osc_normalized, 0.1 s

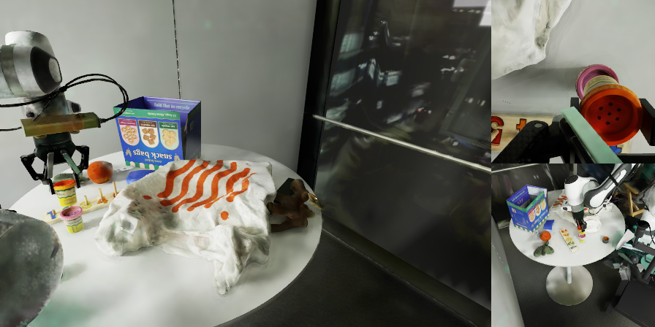R 302 -339 122, -13 12 -98, 42 91 5, 51. Camera -342 57 499, 34 -83 -44, -92 -39 3

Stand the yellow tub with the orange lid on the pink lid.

[-0.005, 0.003, -0.014, 0.000, -0.005, 0.001, 0.73]
